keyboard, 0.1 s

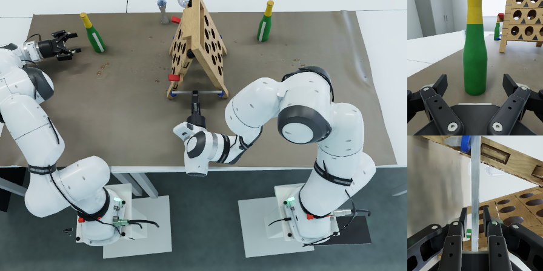R -49 1079 634, -3 10 99, -1 -99 10, 26. L -571 1086 915, 94 9 34, 34 1 -94, 87. Camera 1160, -1 92 39, 100 2 0

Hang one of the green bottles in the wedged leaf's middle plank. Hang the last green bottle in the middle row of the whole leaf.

R> d3 r6 s11 k1
